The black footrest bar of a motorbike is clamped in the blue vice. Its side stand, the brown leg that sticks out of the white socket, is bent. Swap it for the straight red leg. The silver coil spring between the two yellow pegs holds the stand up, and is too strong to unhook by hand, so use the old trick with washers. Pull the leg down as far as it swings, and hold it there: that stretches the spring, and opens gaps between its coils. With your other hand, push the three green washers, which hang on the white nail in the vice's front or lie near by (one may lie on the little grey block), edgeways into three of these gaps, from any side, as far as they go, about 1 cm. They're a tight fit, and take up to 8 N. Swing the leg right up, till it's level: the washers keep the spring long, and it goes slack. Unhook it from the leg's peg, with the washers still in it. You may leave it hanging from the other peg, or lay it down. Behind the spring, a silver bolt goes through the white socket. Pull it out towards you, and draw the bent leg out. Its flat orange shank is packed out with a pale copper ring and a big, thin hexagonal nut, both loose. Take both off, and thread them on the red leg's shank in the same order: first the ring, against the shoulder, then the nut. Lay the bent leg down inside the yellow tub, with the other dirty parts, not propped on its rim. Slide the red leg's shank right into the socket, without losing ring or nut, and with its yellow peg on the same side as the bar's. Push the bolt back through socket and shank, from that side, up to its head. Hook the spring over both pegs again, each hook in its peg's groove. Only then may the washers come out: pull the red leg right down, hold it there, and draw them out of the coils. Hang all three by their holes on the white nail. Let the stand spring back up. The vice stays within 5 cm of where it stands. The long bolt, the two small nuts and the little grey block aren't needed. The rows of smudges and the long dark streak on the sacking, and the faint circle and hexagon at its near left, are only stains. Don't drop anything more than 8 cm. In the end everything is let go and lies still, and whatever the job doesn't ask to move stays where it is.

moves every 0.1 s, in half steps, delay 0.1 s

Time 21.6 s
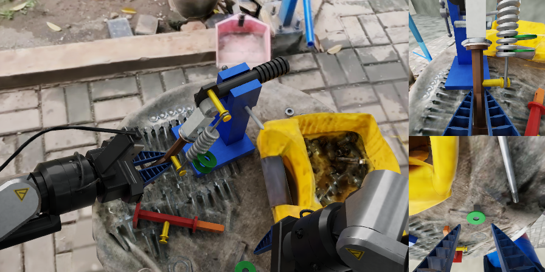C560 R535700305466594505487500401049e612623264 L497694353582533546549498413016e399655271

R484546497 L503502496
R489532496 L503504496
R492516499500500500476 L503504496
R496506497500500500476 L503502496
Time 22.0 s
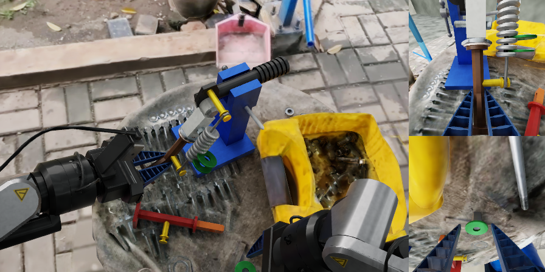C560 R533707305466594505486500401045e610627266 L497694353582533546549498413016e399655271

R498502500500500500486 L503502496
R498502498500500500489 L503504496
R498502498500500500489 L503504496
R500502498500500500489 L503502496
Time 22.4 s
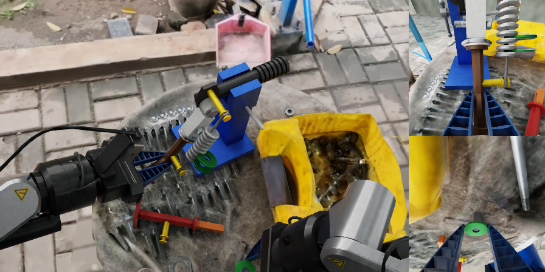C560 R532707305466594505486500401037e610627266 L497694353582533546549498413016e399655271

R499468504498504500490 L503502496
R498436510494508499490 L503504496
R488408553488526508490 L503504496
R484400587479544516490 L503502496
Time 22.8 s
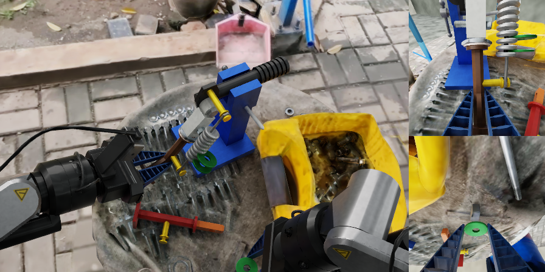C560 R532699306466594502480495402037e609624268 L497694353582533546549498413016e399655271

R475402611477550526490 L503502496
R469406614475548534490 L503504496
R461422615473550538490 L503504496
R452436615468554539490 L503502496
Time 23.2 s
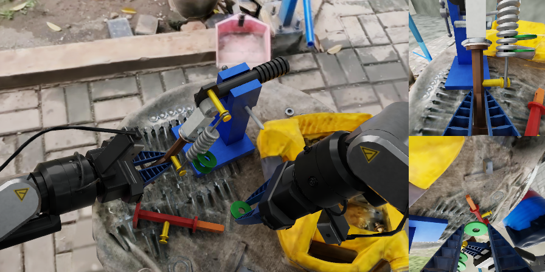C560 R527681327448586500452471417037e604623275 L497694353582533546549498413016e399655271

R450468584475540526490 L503502496
R455490559484524511490 L503504496
R471500527493510505490 L503504496
R490500510 L503502496
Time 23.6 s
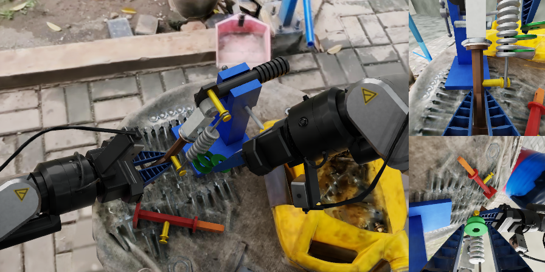C560 R518675342436577502439451437037e595625283 L497694353582533546549498413016e399655271

L503502496
L503504496
L503504496
L503502496
L503502496
L503504496
L503504496
L503502496
L503502496
L503504496
L503504496
R500496500498500502490 L503502496
R502494502 L503502496
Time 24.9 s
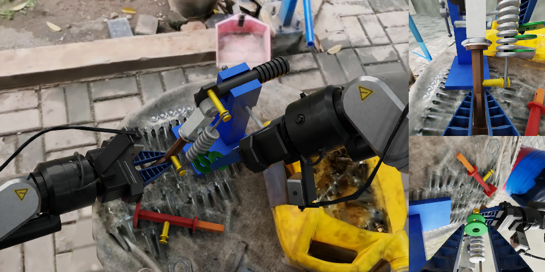C560 R518675343436576502439450438037e594626284 L497694353582533546549498413016e399655271

R497492508 L503504496
R490492510 L503504496
R488494512 L503502496
R490496512 L503502496
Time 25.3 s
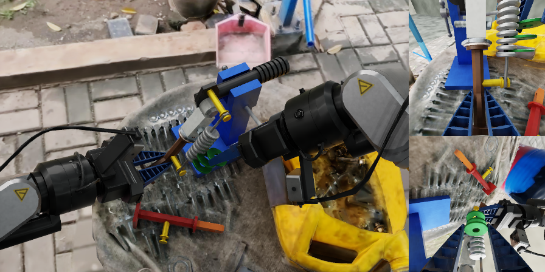C560 R517674344435576501439449439037e593625285 L497694353582533546549498413016e399655271

R489494514e486482512 L503504496
R487492516e486480512 L503504496
R492494511 L503502496
R495496505 L503502496
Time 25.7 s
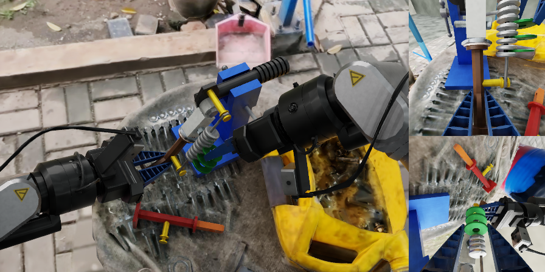C560 R515674346435576501439449439037e590624287 L497694353582533546549498413016e399655271

R497494506 L503504496
R497494506 L503504496
R497494506 L503502496
R497494506 L503502496
R497494506 L503504496
R497494506 L503504496
R497494506 L503502496
R497494506 L503502496
R497494506 L503504496
R497494506 L503504496
R497494506 L503502496
R498498502500500500514 L503502496
R500500500500500500514 L503504496
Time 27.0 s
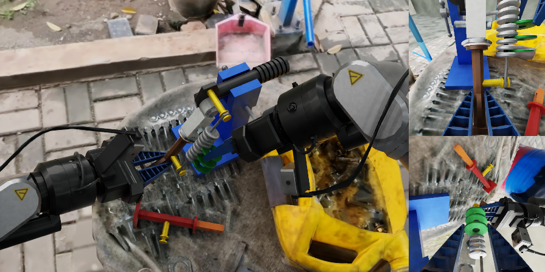C560 R515674346436576501439449439038e590623287 L497694353582533546549498413016e399655271

R521480496498502502510 L503504496
R542458493495504505500 L503502496
R561456481475522524500 L495496495495500507490
R565470465456540543500 L487488492493500515490
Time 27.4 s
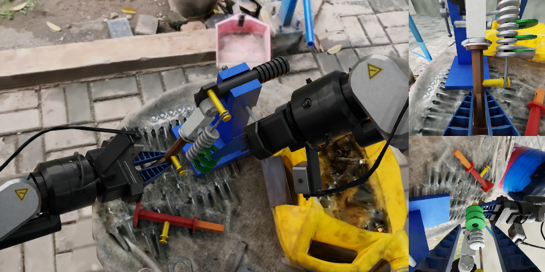C560 R519669344432573499440443443049e594623284 L497694353582534546550497413016e398654272

R570488460438552548500 L481484490494502519490
R560488462430554550500 L481482490494502519490
R546488470426552549500 L479478490492502523490
R539492475422550549500 L478476488489502524490
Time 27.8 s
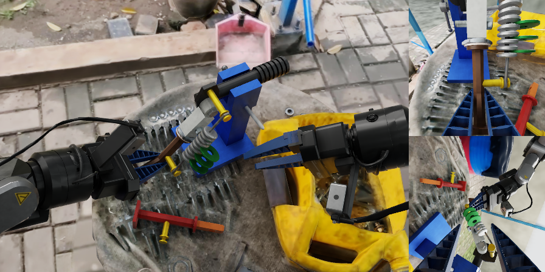C560 R530663337410544501456410497049e605628272 L493691351577547543550498413016e395640277

R528492479420548548500 L476468487486502530490
R524492482418544546500 L474462487483502536490
R517492485418540548495 L476458487485502538490
R510494488420540550495 L477456490485502536490
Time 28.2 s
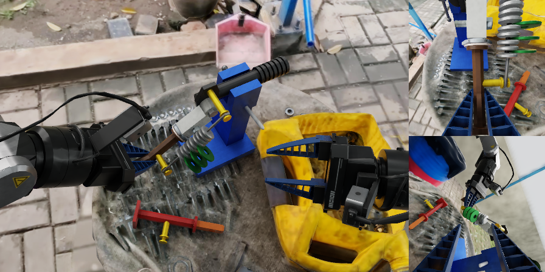C560 R535659335402514517498418558049e612632259 L488684349565567536550498413016e395626282

R502498488419536552500 L481454490484502534490
R498498489419534554500 L483454493484500534490e544462537
R491496494420532557500 L487452494483500536490e556462541
R487498494422530559500e506532434 L489450496483500538490
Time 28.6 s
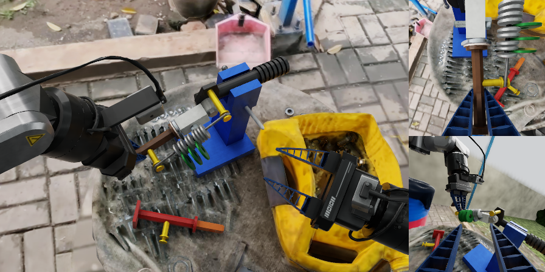C560 R536657335409493541542471586045e616635247 L484675347546585526550500413016e403616289

R478500496423530563500e496554432 L492448497483500536490
R476496500426532570500 L496448499484500534490
R465500500431528575500 L500468500490500519490
R459502503435526578500 L502486502499500506490e516462499
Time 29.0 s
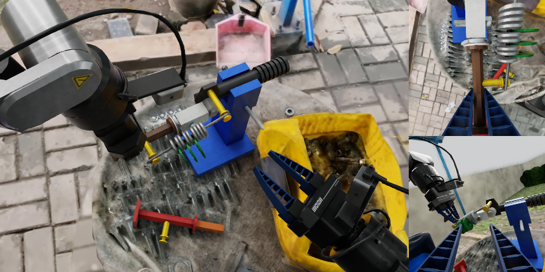C560 R532657336428484567557541571045e613647234 L483667346525596515549501413016e416608296

R448504507439524576495 L502496502e501464492
R444504508445522577495 L500494502
R443506510457516569500 L500496502
R445510512464512561500 L502496500
